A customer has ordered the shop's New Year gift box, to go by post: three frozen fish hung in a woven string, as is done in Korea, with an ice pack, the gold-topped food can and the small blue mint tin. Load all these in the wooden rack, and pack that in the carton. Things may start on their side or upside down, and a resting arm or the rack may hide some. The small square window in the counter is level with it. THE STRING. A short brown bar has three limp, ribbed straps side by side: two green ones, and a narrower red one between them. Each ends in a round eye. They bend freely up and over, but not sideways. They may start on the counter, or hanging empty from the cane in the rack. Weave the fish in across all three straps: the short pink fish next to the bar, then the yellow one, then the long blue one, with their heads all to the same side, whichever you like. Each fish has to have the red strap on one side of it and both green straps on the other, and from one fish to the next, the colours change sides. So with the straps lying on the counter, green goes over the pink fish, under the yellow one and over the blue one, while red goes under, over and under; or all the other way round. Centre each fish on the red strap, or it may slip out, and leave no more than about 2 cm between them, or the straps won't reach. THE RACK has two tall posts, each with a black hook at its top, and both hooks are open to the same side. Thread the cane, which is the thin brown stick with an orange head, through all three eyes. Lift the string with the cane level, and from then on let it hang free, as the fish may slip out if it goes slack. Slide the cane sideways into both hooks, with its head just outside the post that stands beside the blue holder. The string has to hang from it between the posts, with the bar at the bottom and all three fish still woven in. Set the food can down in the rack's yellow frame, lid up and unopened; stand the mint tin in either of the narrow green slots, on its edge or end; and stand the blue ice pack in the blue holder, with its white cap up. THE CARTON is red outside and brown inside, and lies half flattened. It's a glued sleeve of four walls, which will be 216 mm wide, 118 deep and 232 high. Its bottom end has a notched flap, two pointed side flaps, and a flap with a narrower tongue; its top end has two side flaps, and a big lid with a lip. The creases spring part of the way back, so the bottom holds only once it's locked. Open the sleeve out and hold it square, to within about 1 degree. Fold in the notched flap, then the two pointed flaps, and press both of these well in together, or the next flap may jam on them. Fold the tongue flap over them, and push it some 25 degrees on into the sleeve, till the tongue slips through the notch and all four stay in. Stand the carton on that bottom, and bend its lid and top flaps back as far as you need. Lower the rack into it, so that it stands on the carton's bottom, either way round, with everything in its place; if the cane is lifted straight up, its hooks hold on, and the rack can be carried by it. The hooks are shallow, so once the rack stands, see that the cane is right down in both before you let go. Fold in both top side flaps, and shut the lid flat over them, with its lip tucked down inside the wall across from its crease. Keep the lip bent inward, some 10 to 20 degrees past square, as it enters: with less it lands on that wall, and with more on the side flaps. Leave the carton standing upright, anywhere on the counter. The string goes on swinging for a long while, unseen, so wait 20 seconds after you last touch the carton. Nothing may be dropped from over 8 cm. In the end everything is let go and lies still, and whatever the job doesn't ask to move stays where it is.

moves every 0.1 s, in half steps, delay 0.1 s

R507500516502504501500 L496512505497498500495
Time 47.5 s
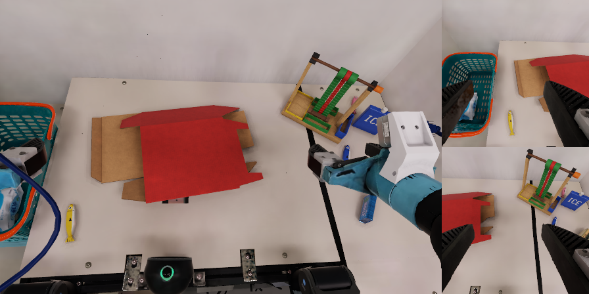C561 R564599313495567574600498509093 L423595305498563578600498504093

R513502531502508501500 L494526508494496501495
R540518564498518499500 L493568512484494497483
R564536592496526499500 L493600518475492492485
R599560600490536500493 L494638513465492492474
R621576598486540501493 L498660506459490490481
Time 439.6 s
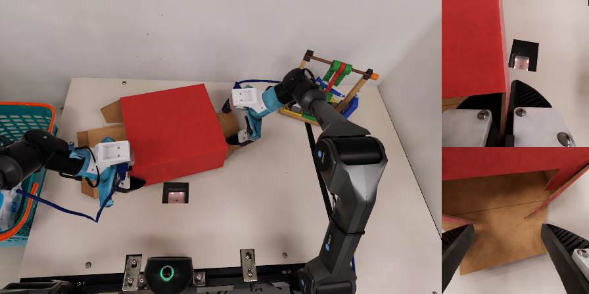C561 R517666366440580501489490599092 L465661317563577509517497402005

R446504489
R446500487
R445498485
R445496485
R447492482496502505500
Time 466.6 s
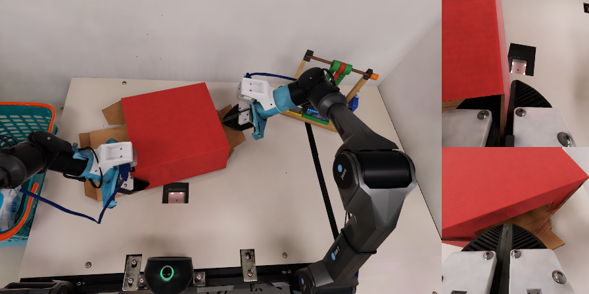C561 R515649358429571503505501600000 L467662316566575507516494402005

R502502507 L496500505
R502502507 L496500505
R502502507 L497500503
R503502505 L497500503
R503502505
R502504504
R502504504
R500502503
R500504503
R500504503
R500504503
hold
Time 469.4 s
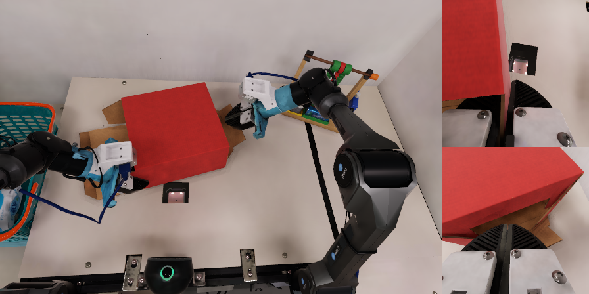C561 R519650359430571506509500600000 L467662317565575508517496402005

R601522503507518495500
R543504499507506498500
R507494495
R496494492
R496494492
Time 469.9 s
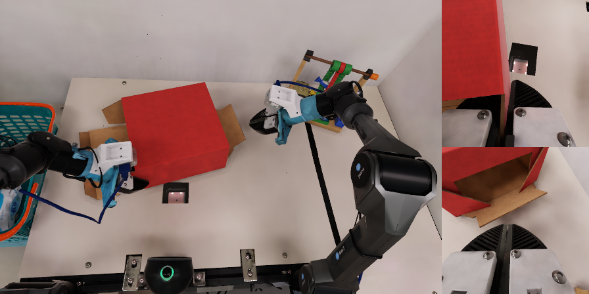C561 R535655361433573515519497598000 L467662317565575508517496402005

R496494492
R496494492
R495494493
R495494493
R495494493
R497494495
R497494495
R497494495
R497494495
R496504502502500501500
R495512509502502504500
R494526516
R493538521
R488540518501502506500
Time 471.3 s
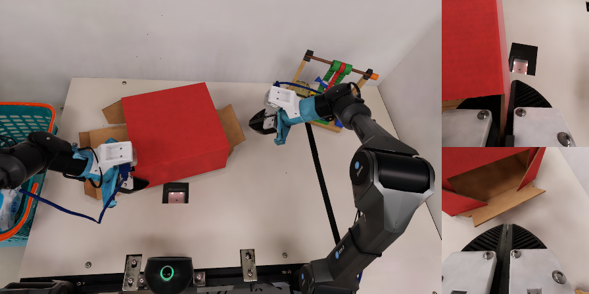C561 R535658362433572516520497598000 L467662317565575508517496402005

R483534514
R472520505
R464510493
R460506482497496503500
R459502477497496503500
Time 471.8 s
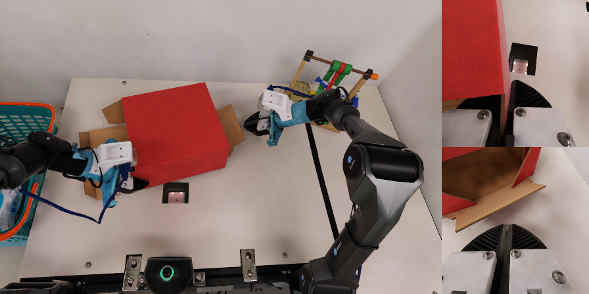C561 R532663365432572517521496598000 L467662317565575508517496402005

R462494477497494503500
R467486478497492503500
R470476480499490504500
R465468476498488506500
R463466469499482507500
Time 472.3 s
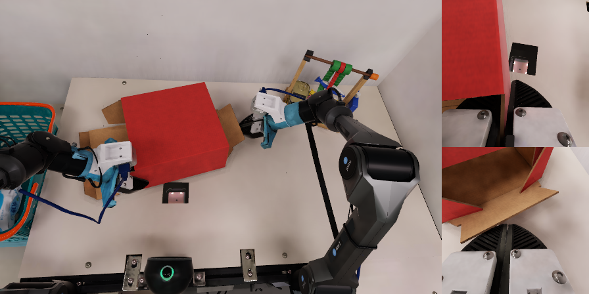C561 R528664363432572515519497598000 L466662317565575508517496402005

R462466461498480509500
R459464458497478510500
R459466458498478509500
R460468464499482507500
R461468468501486506500
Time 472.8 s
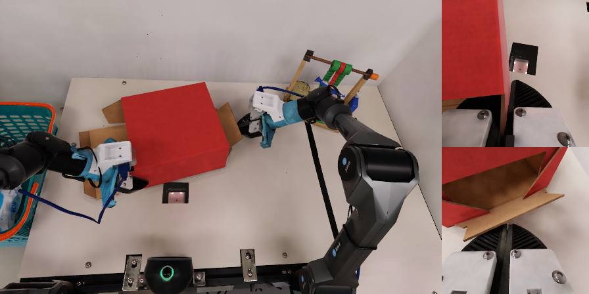C561 R525661361430571511513498599000 L466662317565575508518496402005

R462468471501490506500
R460466472499492504500
R462470474498494506500
R464474475498494506500
R462474474498494506500
